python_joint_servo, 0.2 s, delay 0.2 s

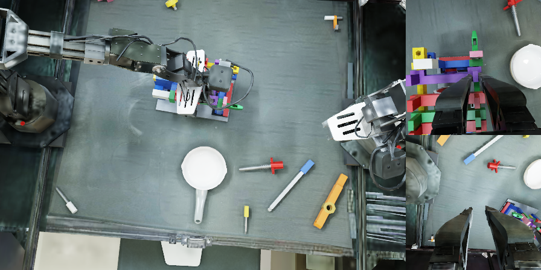R joints 20 -37 28 0 91 -89, -65 -285 265, -4 12 -99, -34 93 13, 18. L joints 5 7 13 -8 39 16, 31 -10 149, -5 -51 -86, -99 10 -1, 8. Camera -272 -11 1031, 23 1 -97, 7 -100 0
right.servo_j([0.348, -0.641, 0.482, 0.005, 1.584, -1.550])
right.gripper.move(0.018)
left.servo_j([0.093, 0.129, 0.228, -0.138, 0.675, 0.273])
left.gripper.move(0.008)

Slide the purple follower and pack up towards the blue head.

left.servo_j([0.100, 0.088, 0.283, -0.144, 0.668, 0.285])
left.gripper.move(0.000)
